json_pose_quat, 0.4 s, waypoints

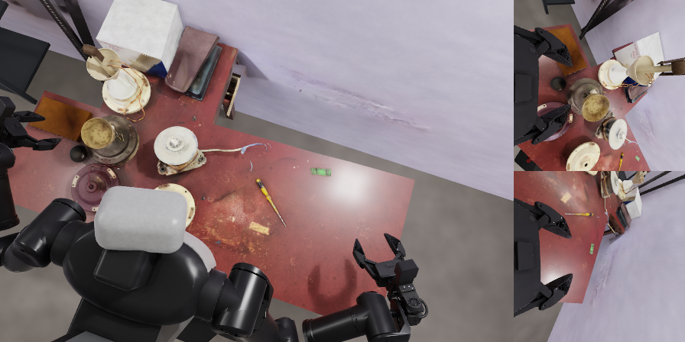R 275 -552 222, 70 40 -60, 49 -87 -1, 88. L 269 546 229, 48 -28 -83, -50 -87 1, 92. Camera 135 -220 1307, 20 7 -98, 33 -95 0
{"right": {"position": [0.275, -0.552, 0.222], "rotation": [0.120, -0.865, -0.223, -0.433], "gripper": 0.088}, "left": {"position": [0.269, 0.546, 0.229], "rotation": [0.078, 0.924, -0.246, 0.282], "gripper": 0.092}}

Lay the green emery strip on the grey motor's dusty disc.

{"right": {"position": [0.333, -0.492, 0.177], "rotation": [0.127, -0.871, -0.383, -0.279], "gripper": 0.048}}
